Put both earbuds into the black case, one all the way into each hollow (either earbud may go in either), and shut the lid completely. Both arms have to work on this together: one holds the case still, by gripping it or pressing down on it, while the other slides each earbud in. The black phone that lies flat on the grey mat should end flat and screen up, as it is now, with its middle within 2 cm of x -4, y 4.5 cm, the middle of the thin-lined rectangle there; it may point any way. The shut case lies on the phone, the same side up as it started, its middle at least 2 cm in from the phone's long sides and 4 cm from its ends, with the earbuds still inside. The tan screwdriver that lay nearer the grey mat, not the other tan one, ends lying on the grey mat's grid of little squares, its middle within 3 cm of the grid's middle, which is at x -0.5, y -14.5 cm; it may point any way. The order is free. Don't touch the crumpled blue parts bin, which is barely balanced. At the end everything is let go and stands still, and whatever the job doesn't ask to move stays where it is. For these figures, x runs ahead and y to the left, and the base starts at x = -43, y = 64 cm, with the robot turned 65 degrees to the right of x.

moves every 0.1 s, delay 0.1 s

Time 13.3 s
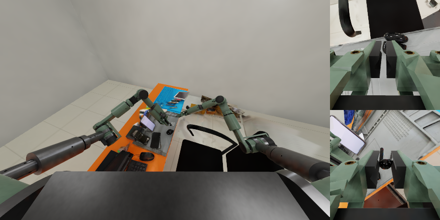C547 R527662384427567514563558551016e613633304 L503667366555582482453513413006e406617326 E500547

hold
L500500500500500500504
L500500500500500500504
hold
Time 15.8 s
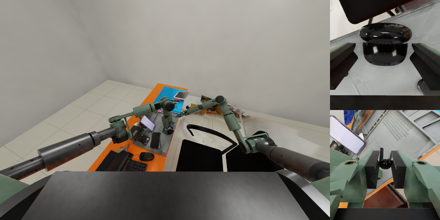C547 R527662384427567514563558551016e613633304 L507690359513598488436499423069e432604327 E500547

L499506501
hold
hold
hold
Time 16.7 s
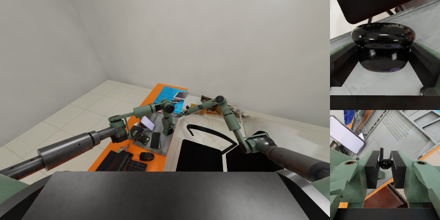C547 R527662384427567514563558551016e613633304 L507692359513598488436499423062e432603327 E500547

L500500500500500500488
L500500500500500500494
L500500500500500500494
L500500500500500500494
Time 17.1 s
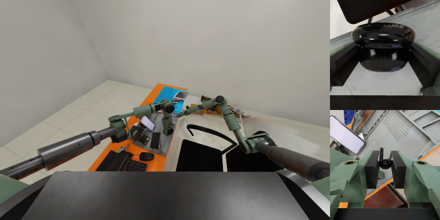C547 R527662384427567514563558551016e613633304 L507692359513598488436499423061e432603327 E500547

L500500500500500500504
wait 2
L500501500500500500514
L500501500500500500507
L500500500500500500505
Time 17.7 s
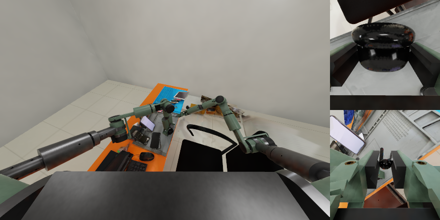C547 R527662384427567514563558551016e613633304 L507692359513598488436499423065e432603328 E500547

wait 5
L499500501
L498500502
L498500501
hold
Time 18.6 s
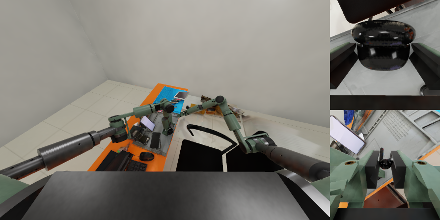C547 R527662384427567514563558551016e613633304 L507692359513598488436499423068e431603328 E500547

hold
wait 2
L500500500500500500494
L500500501500500500494
L500500500500500500488
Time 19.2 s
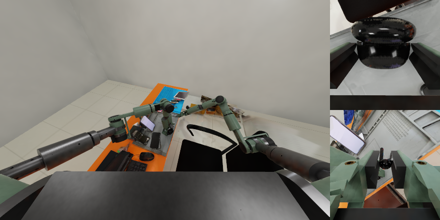C547 R527662384427567514563558551016e613633304 L506692360513598488436499423065e431603328 E500547

L500500500500500500488
L500501500500500500488
L500501500500500500494
L501500500500500500494
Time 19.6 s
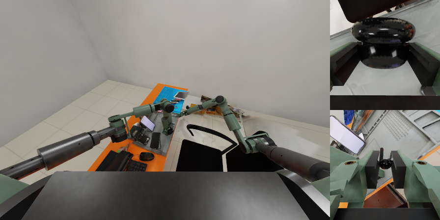C547 R527662384427567514563558551016e613633304 L506692360513598488436499423060e431603328 E500547

L500500500500500500494
L500500500500500500504
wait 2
L494488502
L488476504
R503493498493507501500 L487465507498496493500
